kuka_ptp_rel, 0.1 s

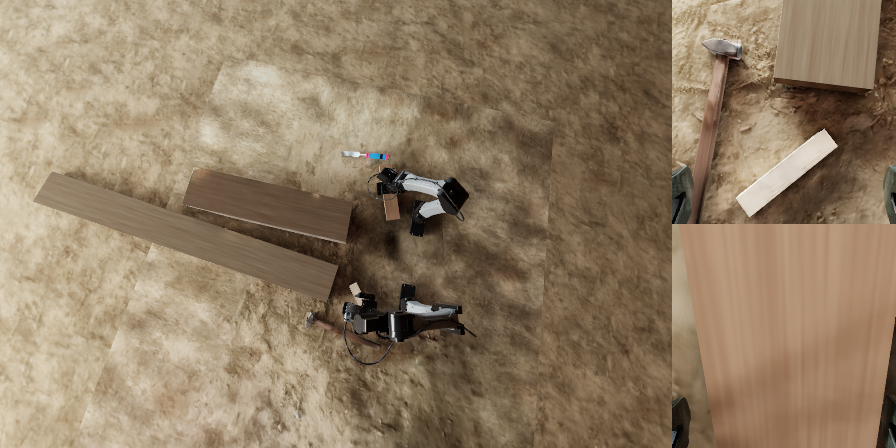R joints -25 79 38 -41 10 46, 194 -354 44, 5 -21 -98, -95 -30 2, 98. L joints 13 76 97 -82 6 10, 277 277 323, 48 1 -88, 2 -100 0, 98. Camera 379 164 1339, 4 -20 -98, -98 -21 0

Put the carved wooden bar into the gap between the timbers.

R: PTP_REL {A1 0.10, A2 0.29, A3 0.19, A4 -0.21, A5 0.18, A6 0.08}
